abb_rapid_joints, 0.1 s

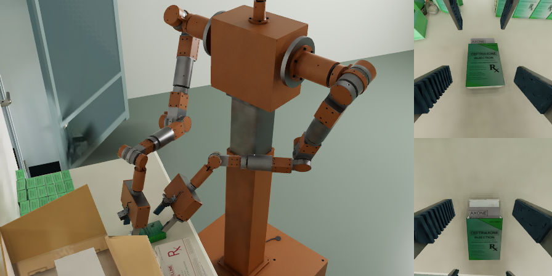R joints 127 -109 -92 -59 -21 87 33, 510 -120 69, 20 -8 -98, -36 -93 0, 78. L joints -76 -113 143 -80 50 51 -38, 404 -76 69, 65 -29 -70, -41 -91 1, 83. Torso joints 229. Base. Camera 1227 919 1303, -60 -56 -56, -68 73 0
T_ROB_R: MoveAbsJ [126.6,-108.9,-92.3,-59.5,-20.6,87.4,32.6], vmax, fine, tool0;
T_ROB_R: g_MoveTo 78.3;
T_ROB_L: MoveAbsJ [-76.2,-113.2,143.5,-79.9,50.5,51.5,-37.8], vmax, fine, tool0;
T_ROB_L: g_MoveTo 83.5;
Set_torso [229.0];
Set_base [0.0,0.0,0.0];

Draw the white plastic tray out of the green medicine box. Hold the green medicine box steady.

T_ROB_R: MoveAbsJ [126.5,-108.9,-92.3,-59.0,-20.6,87.0,32.7], vmax, fine, tool0;
T_ROB_L: MoveAbsJ [-76.3,-113.4,143.4,-78.4,51.8,51.5,-39.4], vmax, fine, tool0;
T_ROB_L: g_MoveTo 82.2;
